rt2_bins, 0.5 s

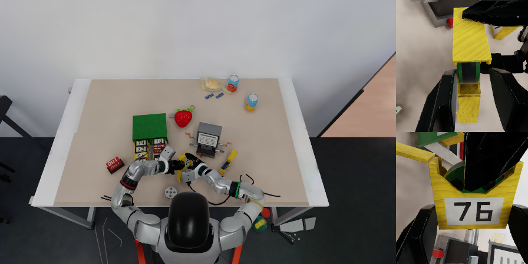R 331 34 99, 60 67 -42, 47 13 87, 62. L 307 64 107, 38 -71 -59, -60 -67 43, 30. Camera -108 -15 1107, 51 1 -86, 5 -100 2

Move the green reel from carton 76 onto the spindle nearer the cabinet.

0 128 128 128 128 128 128 77 129 128 128 130 129 129 186
